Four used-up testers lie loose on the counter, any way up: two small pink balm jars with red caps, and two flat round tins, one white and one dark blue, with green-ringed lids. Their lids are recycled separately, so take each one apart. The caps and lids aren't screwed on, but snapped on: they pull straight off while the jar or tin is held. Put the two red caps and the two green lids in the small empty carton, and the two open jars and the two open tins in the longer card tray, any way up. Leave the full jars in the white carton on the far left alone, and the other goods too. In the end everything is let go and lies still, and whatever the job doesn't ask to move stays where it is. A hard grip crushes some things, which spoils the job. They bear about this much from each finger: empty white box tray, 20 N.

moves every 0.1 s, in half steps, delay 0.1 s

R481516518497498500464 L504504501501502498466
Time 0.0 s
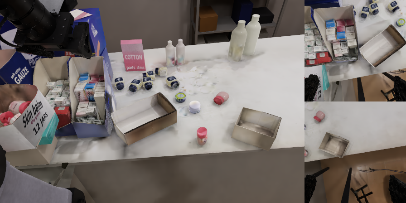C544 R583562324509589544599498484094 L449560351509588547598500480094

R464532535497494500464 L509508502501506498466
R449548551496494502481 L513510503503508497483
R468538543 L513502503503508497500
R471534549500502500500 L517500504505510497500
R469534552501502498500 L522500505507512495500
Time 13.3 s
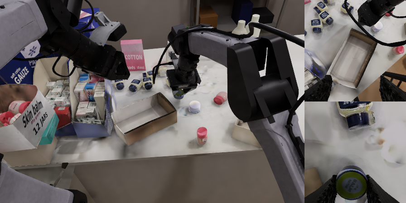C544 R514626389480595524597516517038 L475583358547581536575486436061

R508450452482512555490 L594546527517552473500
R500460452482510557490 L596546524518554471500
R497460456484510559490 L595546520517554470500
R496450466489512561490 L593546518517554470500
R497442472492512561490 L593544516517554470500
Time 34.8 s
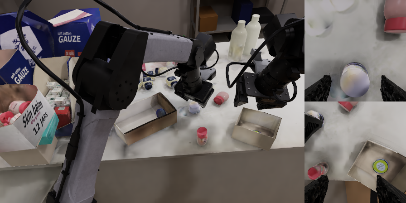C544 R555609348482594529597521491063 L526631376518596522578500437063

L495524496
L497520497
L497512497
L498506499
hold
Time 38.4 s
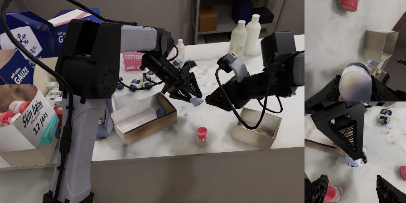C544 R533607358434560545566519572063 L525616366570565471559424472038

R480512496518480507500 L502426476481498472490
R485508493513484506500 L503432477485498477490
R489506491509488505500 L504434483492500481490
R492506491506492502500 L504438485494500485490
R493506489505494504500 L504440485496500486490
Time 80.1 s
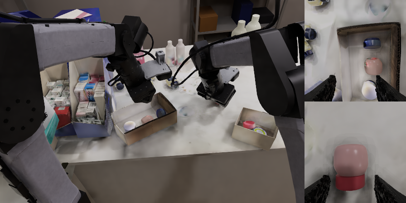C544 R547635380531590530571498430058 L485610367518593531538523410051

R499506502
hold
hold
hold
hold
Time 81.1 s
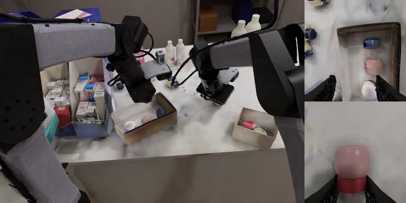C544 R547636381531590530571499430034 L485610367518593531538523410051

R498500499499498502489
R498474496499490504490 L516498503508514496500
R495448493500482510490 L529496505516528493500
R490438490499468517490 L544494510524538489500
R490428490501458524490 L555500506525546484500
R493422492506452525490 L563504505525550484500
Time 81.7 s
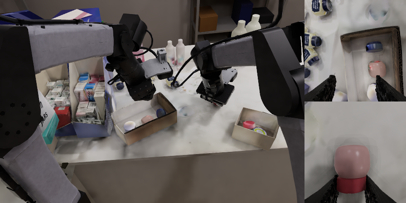C544 R545635377522593528580500440034 L488608368524590537528530409051

R494416501510450526490 L566504507527554483500
R487416503513448528490 L569500507528554481500
R482418503513446528490 L569498507529554480500
R478424498513446528490 L570496505531554481500
R478424495513446528490 L570496505531556481500
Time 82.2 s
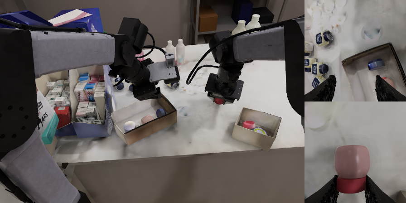C544 R545628375498596530593513466034 L497607370542582540504542409051

R479426488513446528490 L570496502531556481500
R478426482510444529490 L570500502529556480500
R477426474510444529490 L568508498528556481500
R477428468507444529490 L568516498525556482500
R477424468507444529490 L567524497523556485500
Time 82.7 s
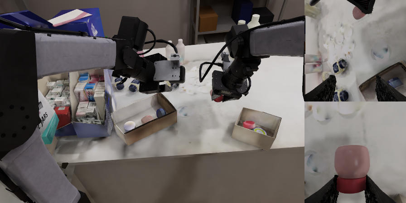C544 R542624372473593526596529496034 L507602372561569540484560421051

R475418470509444530490 L565526496523556485500
R476412476511444532490 L565518496524556483500
R475414477511444532490 L568508498526556480500
R479430481507460526490 L554504500521542484500
R482446475501462524490 L552500503521540484500
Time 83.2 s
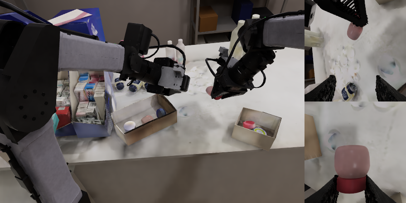C544 R539615368454587518587541527034 L515605373574561529468570436051

R481460472497464523490 L548500500520538485500
R483464473495466522490 L548504500517538485500
R488466477498476519490 L539510496512530489500
R489462478498480519490 L536514493509528489500
R491462480498480519490 L535516492509526489500
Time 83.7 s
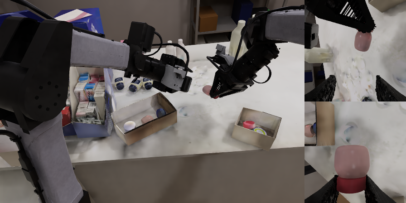C544 R537614365445583507578548541034 L520603374580555523462577449051

R491460482498480519490 L538518495509528489500
R491462480498478519490 L538520495509528489500
R489462478496480517490 L536520493509528489500
R491464482496486515490 L530518491506522489500
R494466485494492513490 L524518489503518493500
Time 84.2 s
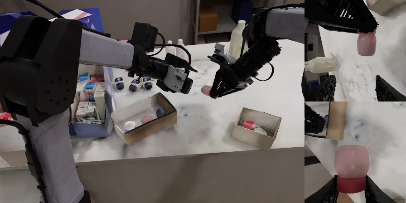C544 R536612364440580501569551551034 L523604374584551517459581458051

R496470486496498512490 L520516491501514493500
R496472489496500512490 L518518491499512494500
R496472492495502509490 L518520491498510493500
R498472490495502509490 L516522493497508495500
R498474493497502507490 L513520493497506495500
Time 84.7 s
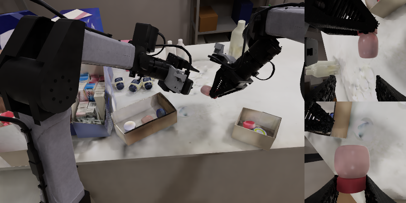C544 R536610363438579499567553552034 L525604374586549514459582461051

R497482495498502506490 L508512493
R497488495 L502504494
R497492497 L499504494
R500494500 L497508495
R500494500 L497510495
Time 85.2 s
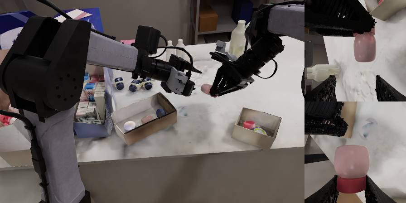C544 R536609362436577498566556550034 L526605374587547513460584462051

R500496503 L497510495
R500496503 L497508495
R500496503 L497506497
R500496503
R500496503
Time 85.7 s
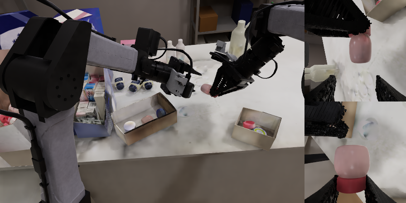C544 R536609362436577498566556550034 L526606373587548512460583461051

R500496503
R502496501
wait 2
L512504492497498500500
L522508482496498499500
L529512477497496497500
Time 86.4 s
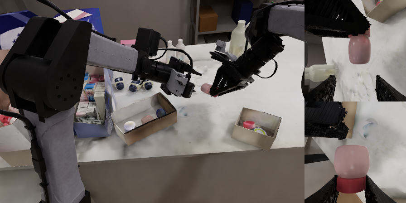C544 R536608362436577498566556550034 L527607372587548511460582459051

L522506489
L516498503504492498500
L514492511506492499500
L514494508506492499500
L516498505504494501500
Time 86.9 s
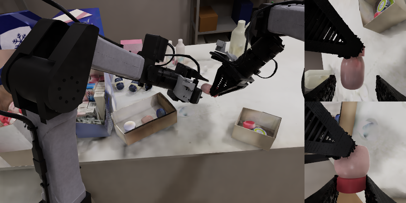C544 R536608362436577498566556550034 L531608368588547510462581457051

L515502504506494502500
L516502505506494502500
L512504507506494502500
L507504508504494501500
L501504511504494501500
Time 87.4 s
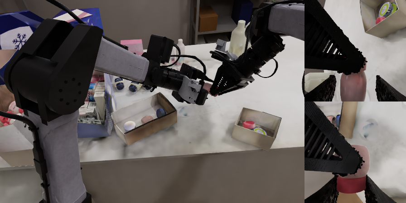C544 R536608362436577498566556551034 L534608366588546510462582457051

L498504512503494503500
L500504513506494502500
L500504513506494502500
L500504510503494503500
L499504507
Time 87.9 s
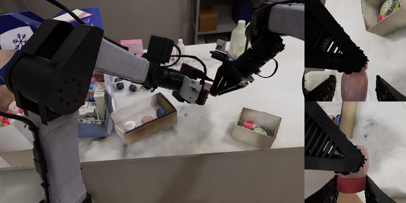C544 R536608362436577498566556551034 L534608368588546512463582457051

L500502503
hold
hold
hold
hold
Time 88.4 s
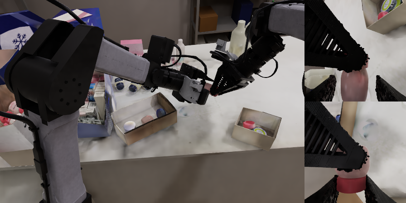C544 R536608362436577498566556551034 L534609368587547513463582457051

L500500500500502500465
L500500500500502500465
L500500500500502500482
L498500499500502500489
L498500499500502500489
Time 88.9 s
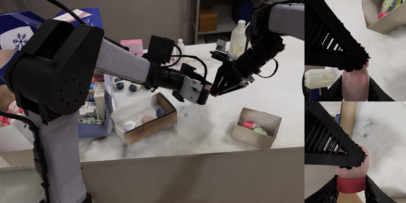C544 R536608362436577498566555551034 L534609368587547514463582457028

L498500499500502500489
R501500498 L497500500
R503500497 L495500503
R506500492 L491502508
R510500488 L490502510
R515498481 L485500516
R522494476 L477498525
R530494473498506496490 L454500535492484507490
R536498468493514489490 L431504542486470512490
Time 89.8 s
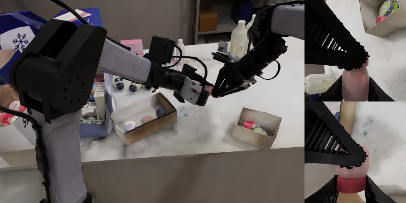C544 R537608360436577500566555550034 L536609367589545508462583459028

R540504466488524483490 L412510542478454521490
R546506465482532478490 L395510544474442526490
R553510466479538472490 L380514544471430533490
R563520466474542466490 L366524549469422539490
R578532467471544459490 L355534550466416542490
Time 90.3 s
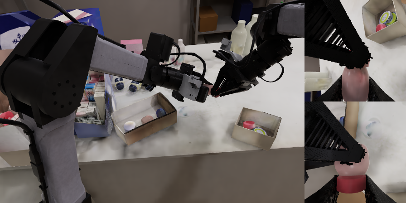C544 R537605356439579506574554541034 L530608366584552514464574443028

R573534474473546460490 L367530531464422538490
R543530478477540468490 L409504501469438529490
R529526483481538472490 L430488488474446523490
R527522486484536475490 L430486488474448520490
R526522487484536475490 L429488486474448520490
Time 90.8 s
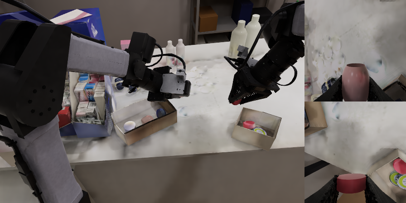C544 R549609352457590508590542511034 L510614371562572531479553418028

R524520489486536473490 L426490487472446521490
R522520489486536473490 L425486488472446521490
R520520488486534473490 L427476492476446520490
R520520488487534474490 L426468499479446519490
R521520486486534473490 L423464503482446519490
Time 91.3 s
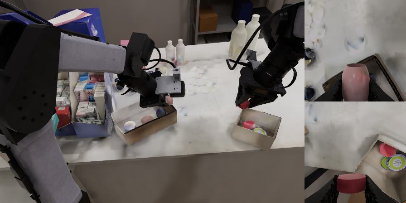C544 R553610349471595508595530487034 L499618367542586527496532405028

R523520485486536473490 L422464501481446521490
R524518486486536473490 L423468497481446521490
R524518483486536473490 L423470494480446522490
R524518483486534473490 L425476491478448521490
R521518484487530474490 L431482490479452519490
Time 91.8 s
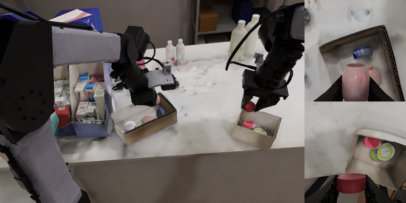C544 R557612348484599506592517465034 L488616366525594524521519404028

R517516483488524477490 L439490489482458519490
R511514483488516483490 L453496491486470514490
R509514482490514484490 L459494493489474514490
R509514482488512486490 L461490497490478512490
R508514481488512486490 L462488500493478512490
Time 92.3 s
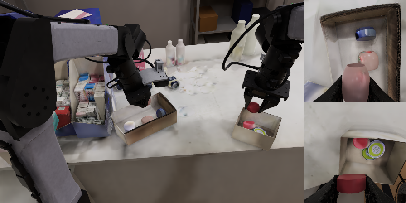C544 R560612347492599506588510453034 L482616365515597518535512407028

R508516478487510484490 L462488500493478512490
R508516478486510486490 L461488497493478512490
R506516477486510486490 L463488498493478512490
R506516477486506489490 L468488498494482511490
R503516477486504489490 L474488500498486509490
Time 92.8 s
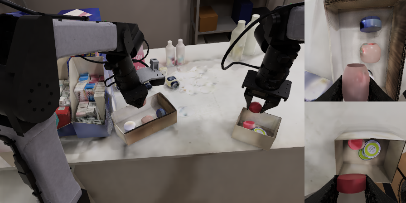C544 R561612347496600505585507447034 L478616365510598514543509410028

R500516477486500492490 L479488501499490507490
R500516477486500492490 L480488502499492507490
R500516477486498492490 L482488501501494506490
R501514480488498493490 L482488503501494506490
R501514486489500494490 L485488503501494506490
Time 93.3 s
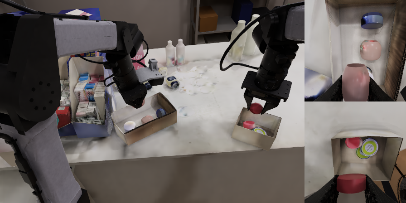C544 R561613346499600503585503447034 L477616364508599513545508411028

R502514488493500497490 L490488502
R501512493 L496492499
R500512497 L497498497
R499508502
R499504502
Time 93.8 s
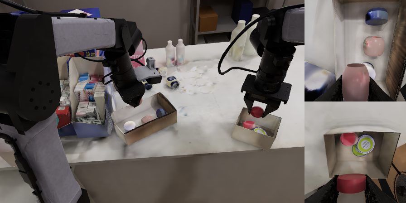C544 R561614344500600499585499447034 L476615365506599513547509412028

hold
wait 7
R499520502 L497520500
R498542499 L494540501
R499536504 L494540501
R499536514507500501490 L499544504
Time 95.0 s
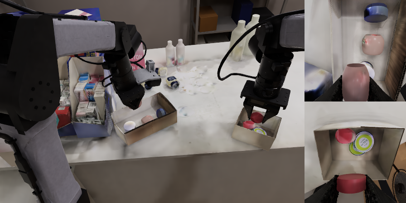C544 R561619341500600495585497447034 L475618363505599511547507412028

R500534526510500500490 L504544511
R500542523507500501490 L504550508
R498532522507500501490 L504542508
R498526522509500502490 L504540508
R499520520509500502490 L504540508
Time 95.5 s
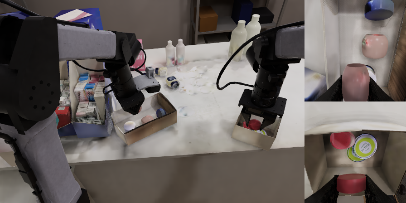C544 R561625341500600496585497447034 L475622364506599514548509413028

R499522520509500502490 L502544504
R499522520507500501490 L500546503
R499524517506500502490 L500544503
R499524517506500502490 L500544503
R497520516506500502490 L500542503
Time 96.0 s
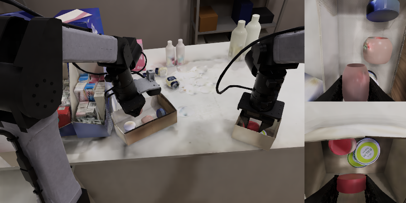C544 R561628342501600497585498447034 L475626364506599514548509413028

R499514517506500502490 L502536501
R499508517506500502490 L502530501
R497506516506500502490 L502526501
R499506514 L500526500
R499506514 L500526500
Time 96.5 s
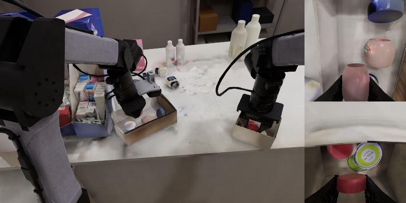C544 R561630343501600498585498447034 L475627364506599515548510413028

R498506512 L500526500
R498504506 L500522497
R499500504 L500514497
L500504500
hold
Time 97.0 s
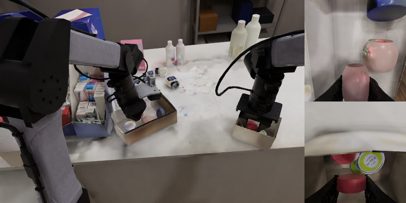C544 R561630344501600499585499447034 L475630364506599513547509412028

hold
hold
hold
R500500500500500500514 L500500500500500500514
R500500500500500500510 L500500500500500500510
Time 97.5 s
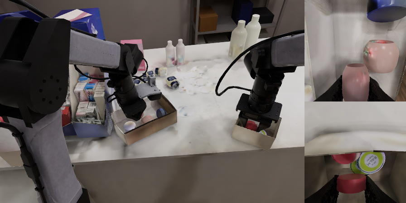C544 R561630344500600499585499447036 L475630364506599513547509412030

R500500500500500500506 L500500500500500500506
hold
hold
hold
hold
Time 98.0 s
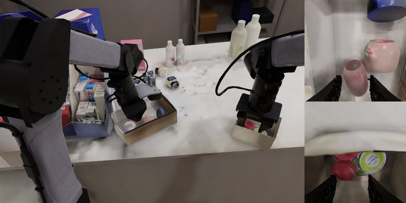C544 R561630344500600499585499447043 L475630364506599513547509412037

R500468500 L500470500
R500438500 L500440500
R500410500 L500410503
R500388500 L502388504
R500376490 L500376497
R501372483 L496374489
R500400477 L495404483
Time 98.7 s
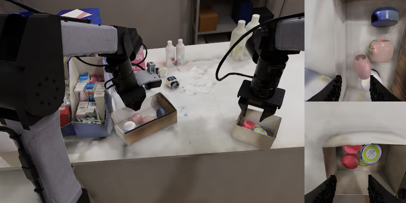C544 R561616347500600501585500447043 L476616367506599515547510412037

R500434474 L495436478
R501460470 L495462478
R500466477 L497468482
R500466484 L500468490
R500466487 L501466493
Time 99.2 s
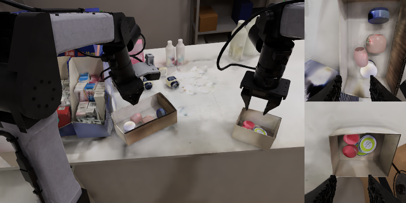C544 R561612345500600498585499447043 L475612365505599512547508412037

R501468493 L503468497
R501474496 L503474500
R501488498 L503486500
hold
R499504502
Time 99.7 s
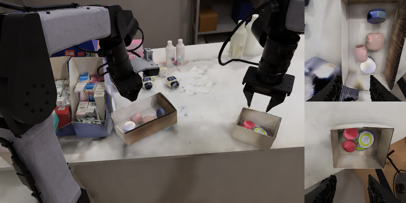C544 R561607344500600499585500447043 L475607365506599514547510412037

R500504503 L502504501
R500504503 L502504501
R500504503 L502504501
R500504503 L502504501
R500504503
R500504503
R500504503
R500504503 L502504501
R500504503
hold
R500504503
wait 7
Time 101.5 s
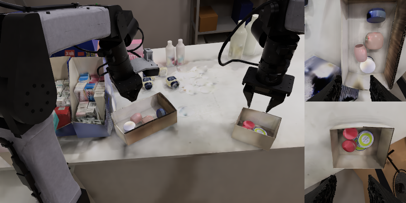C544 R561608344500600499585500447043 L475607364506599514547510412037

done
